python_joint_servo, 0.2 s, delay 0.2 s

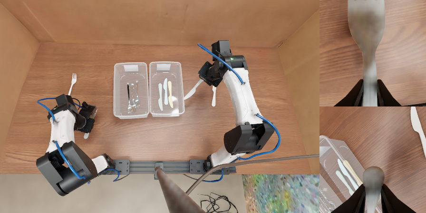R joints 6 104 100 -68 -3 41, 406 -204 212, 30 7 -95, -55 -80 -24, 20. L joints 31 83 49 -57 0 43, 187 361 74, -3 -1 -100, -22 -98 2, 17. Camera 26 37 899, 32 -4 -95, 0 -100 4
right.servo_j([0.109, 1.818, 1.753, -1.189, -0.050, 0.723])
right.gripper.move(0.020)
left.servo_j([0.540, 1.456, 0.853, -1.001, -0.007, 0.757])
left.gripper.move(0.017)

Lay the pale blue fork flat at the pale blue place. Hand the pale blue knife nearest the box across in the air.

right.servo_j([0.175, 1.619, 1.450, -0.971, 0.002, 0.990])
right.gripper.move(0.000)
left.servo_j([0.477, 1.265, 0.697, -1.021, -0.012, 0.589])
left.gripper.move(0.000)
